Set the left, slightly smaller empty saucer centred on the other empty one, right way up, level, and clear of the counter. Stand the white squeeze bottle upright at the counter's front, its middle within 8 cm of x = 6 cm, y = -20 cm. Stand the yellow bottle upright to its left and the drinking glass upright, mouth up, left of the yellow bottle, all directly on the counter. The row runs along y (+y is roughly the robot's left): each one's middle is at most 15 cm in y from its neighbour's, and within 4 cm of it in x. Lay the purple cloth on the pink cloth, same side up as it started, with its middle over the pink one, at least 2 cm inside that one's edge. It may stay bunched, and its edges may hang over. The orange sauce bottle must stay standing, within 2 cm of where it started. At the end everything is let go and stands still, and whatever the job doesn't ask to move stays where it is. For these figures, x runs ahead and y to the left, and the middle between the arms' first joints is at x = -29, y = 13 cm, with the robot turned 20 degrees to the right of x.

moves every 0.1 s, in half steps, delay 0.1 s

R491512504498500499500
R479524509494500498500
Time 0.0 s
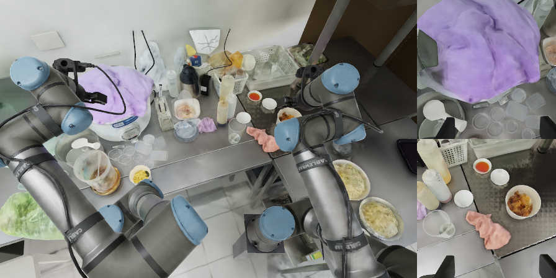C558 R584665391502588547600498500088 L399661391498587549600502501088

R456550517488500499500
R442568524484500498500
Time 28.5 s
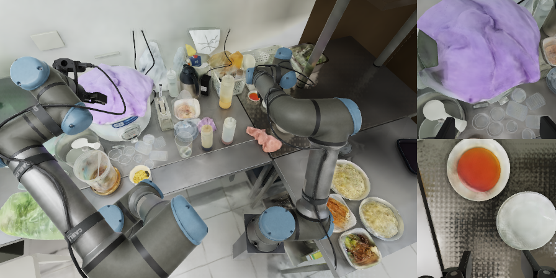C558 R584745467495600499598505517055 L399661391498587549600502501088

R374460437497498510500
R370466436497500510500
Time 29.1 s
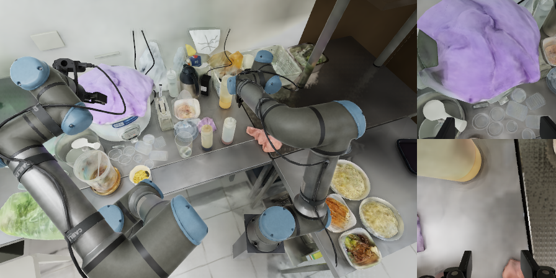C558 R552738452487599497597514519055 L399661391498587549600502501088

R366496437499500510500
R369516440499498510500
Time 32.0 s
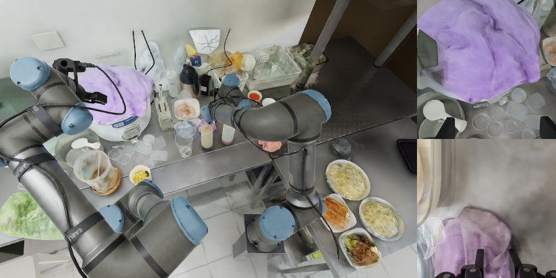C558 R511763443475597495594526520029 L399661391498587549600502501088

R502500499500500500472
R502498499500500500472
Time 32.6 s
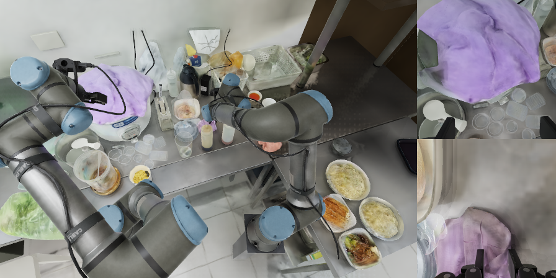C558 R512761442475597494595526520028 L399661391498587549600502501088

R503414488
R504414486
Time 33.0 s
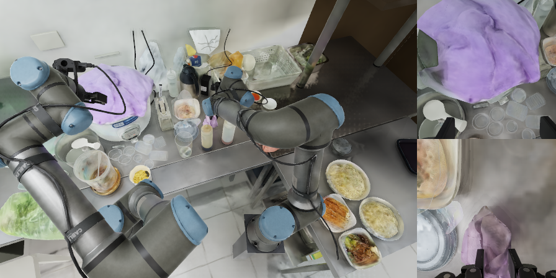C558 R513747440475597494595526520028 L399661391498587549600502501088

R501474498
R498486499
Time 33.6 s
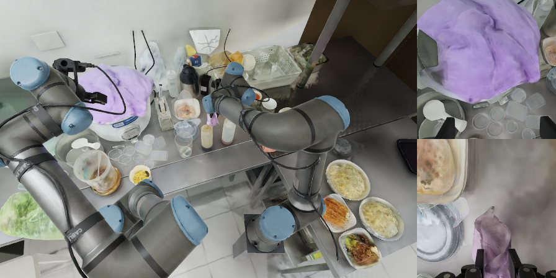C558 R513743439475597494595526520028 L399661391498587549600502501088

hold
hold
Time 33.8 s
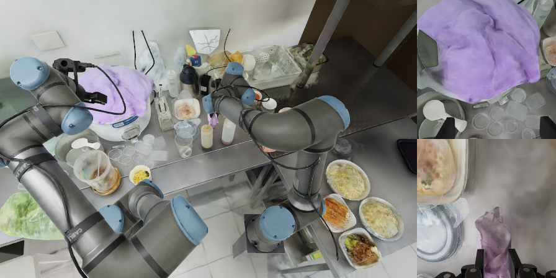C558 R513743439475597494594526520028 L399661391498587549600502501088

R503484503500506500490
R508470508500512500490
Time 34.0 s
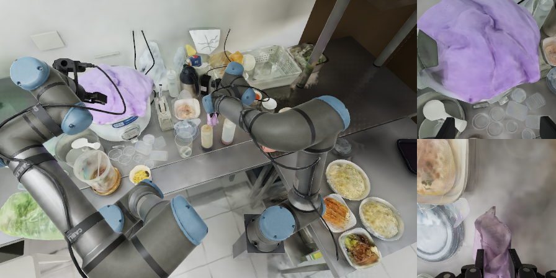C558 R513742439475597495595526520028 L399661391498587549600502501088

R530450518500526500490
R551442528500536500490
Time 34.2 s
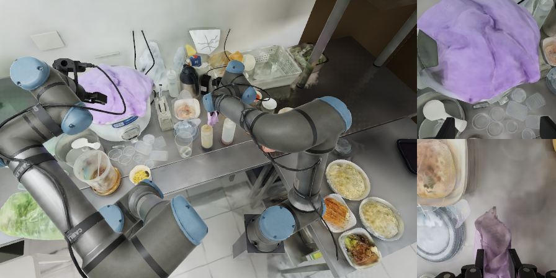C558 R514739440474597496595526515028 L399661391498587549600502501088

R586454533500546500490
R608474537500550500490
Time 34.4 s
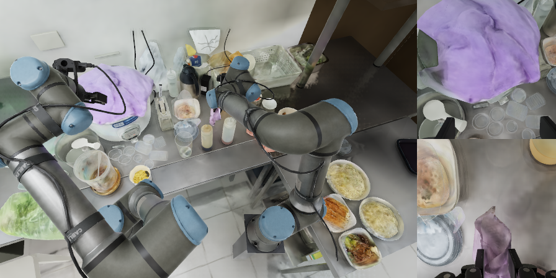C558 R519734443474597499596526504028 L399661391498587549600502501088

R629498520500552500490
R629508503500552500490
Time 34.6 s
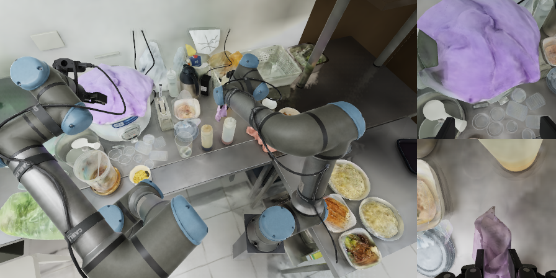C558 R529732446474597503596526489028 L399661391498587549600502501088

R627516474500550500490
R621516458500550500490
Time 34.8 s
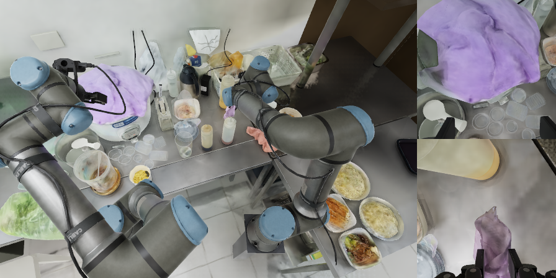C558 R541733446475597507593526473028 L399661391498587549600502501088

R615520435500546500490
R608520427500544500490
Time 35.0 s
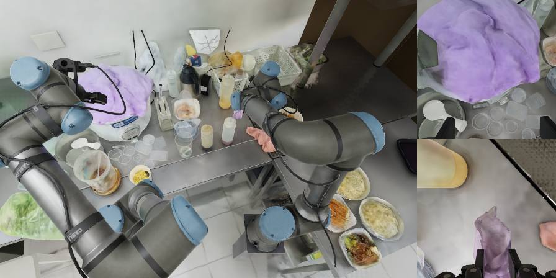C558 R551734441476597511588526459028 L399661391498587549600502501088

R598526427500534500490
R591528431500526500490
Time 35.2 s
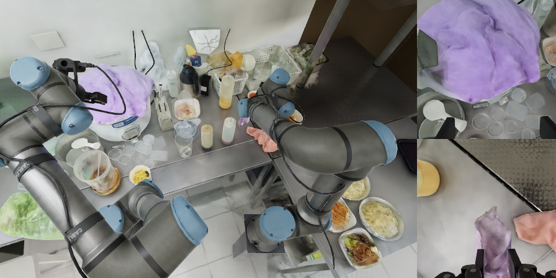C558 R563737433478597515580526446028 L399661391498587549600502501088

R583534435500514500490
R581538437500510500490
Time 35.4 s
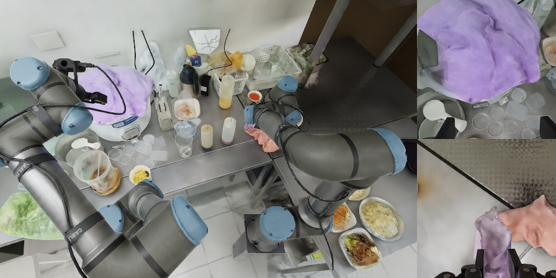C558 R571740427479597516577526442028 L399661391498587549600502501088

R578542440
R576542440
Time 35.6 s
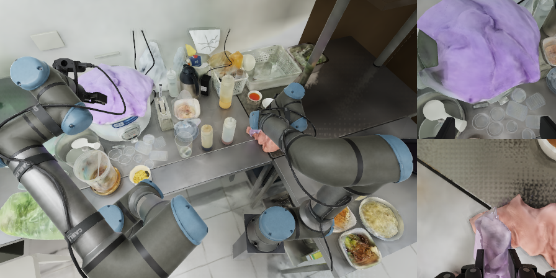C558 R578743422480597516576526440028 L399661391498587549600502501088

R571542442
R569542444
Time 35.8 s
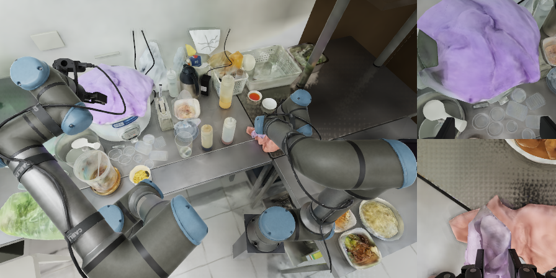C558 R584747417480597516576526440028 L399661391498587549600502501088

R558538453
R550534461
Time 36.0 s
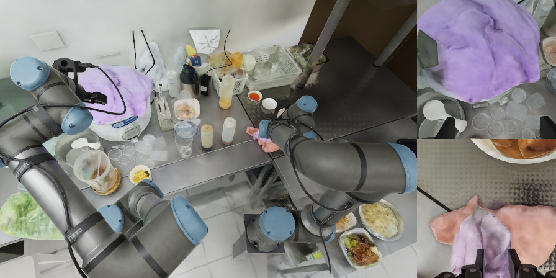C558 R589749413480597516576526440028 L399661391498587549600502501088

R542532466
R542534466
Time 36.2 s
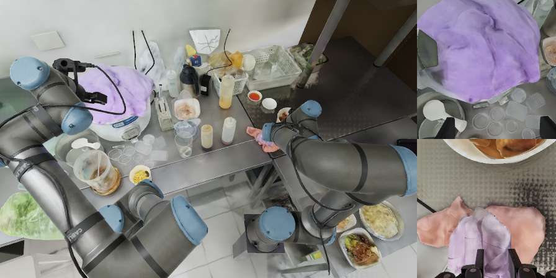C558 R593752410480597516576526440028 L399661391498587549600502501088

R535532468
R530528473
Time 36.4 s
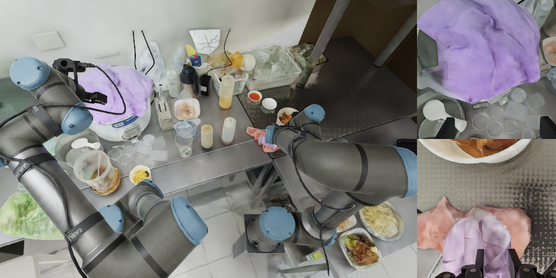C558 R597755407480597516576526440028 L399661391498587549600502501088

R519518482
R511510490
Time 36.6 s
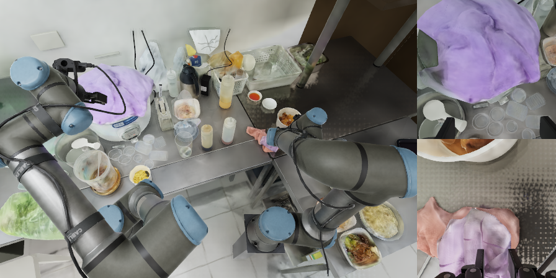C558 R599757405480597516576526440028 L399661391498587549600502501088

R503504497498500499527
R501502498498500499527
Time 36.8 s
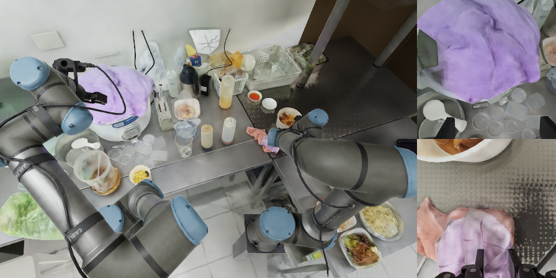C558 R600757405480597516576526440028 L399661391498587549600502501088

R501502498498500499527
R500500500500500500519
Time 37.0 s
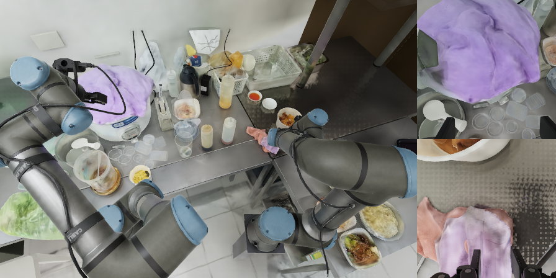C558 R600757404480597516576526440042 L399661391498587549600502501088

R500500500500500500507
hold
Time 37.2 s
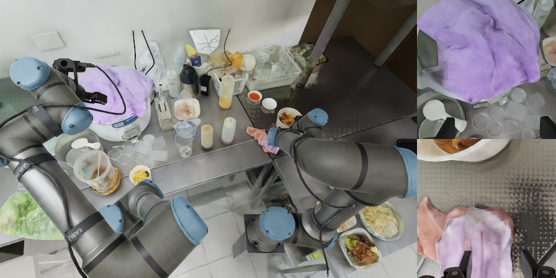C558 R600757404480597516576526440055 L399661391498587549600502501088

hold
R503486497
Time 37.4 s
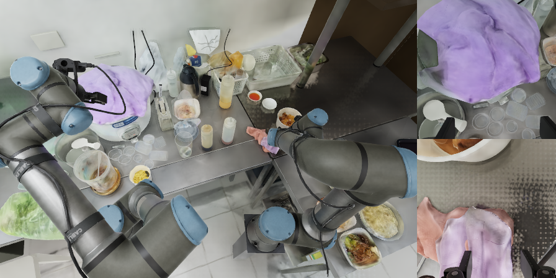C558 R600757404480597516576526440055 L399661391498587549600502501088

R503472495
R508440494500500500533
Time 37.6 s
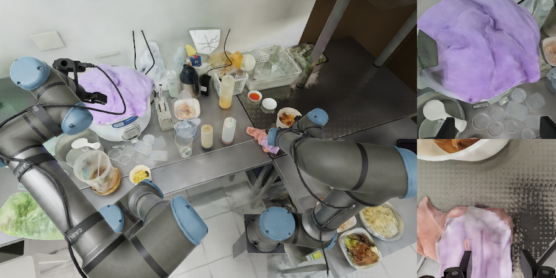C558 R600756404480597515576525440055 L399661391498587549600502501088

R510418494502500501533
R509386496502500501532
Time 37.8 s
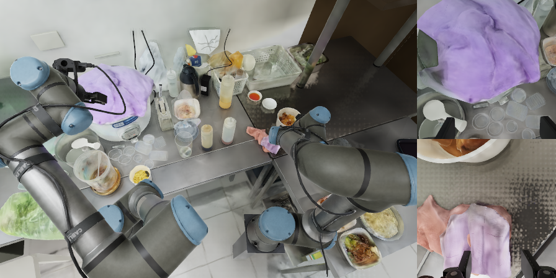C558 R601751403480597515576525440062 L399661391498587549600502501088

R504372499502500501519
R500374500500500500507
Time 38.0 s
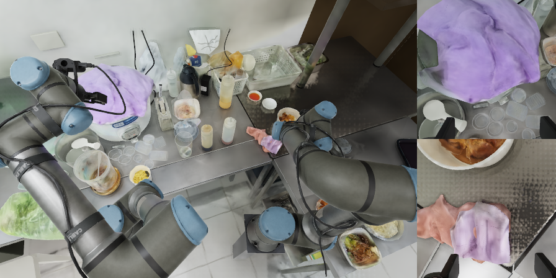C558 R601741403480597516576526440084 L399661391498587549600502501088

R500388500
R500420500
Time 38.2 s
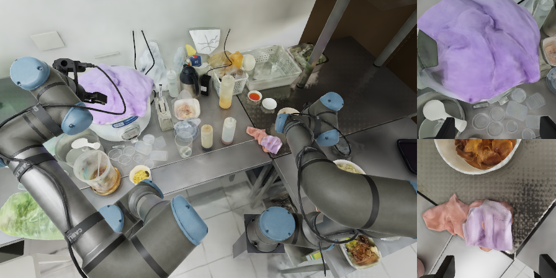C558 R601728403480597516576526440088 L399661391498587549600502501088

R499442502
R500474500
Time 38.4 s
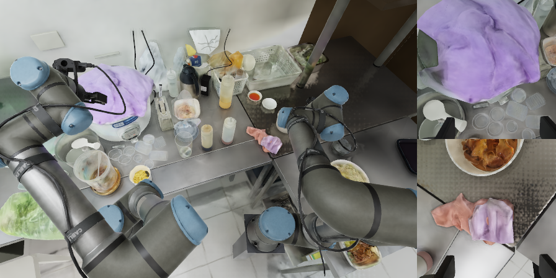C558 R602722403480597516576526440088 L399661391498587549600502501088

R500486500
hold
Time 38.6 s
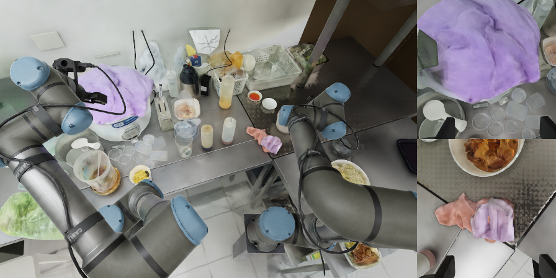C558 R601721403480597516576526440088 L399661391498587549600502501088

hold
hold
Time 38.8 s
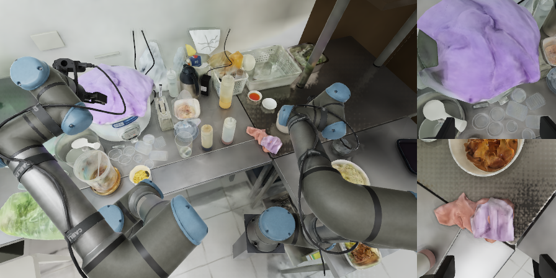C558 R601720403480597516576526440088 L399661391498587549600502501088

hold
hold
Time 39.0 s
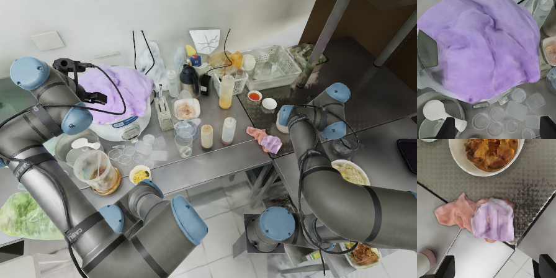C558 R601720403480597516576526440088 L399661391498587549600502501088

hold
hold
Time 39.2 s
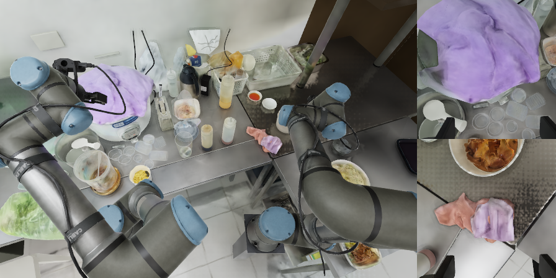C558 R601720403480597516576526440088 L399661391498587549600502501088

hold
hold
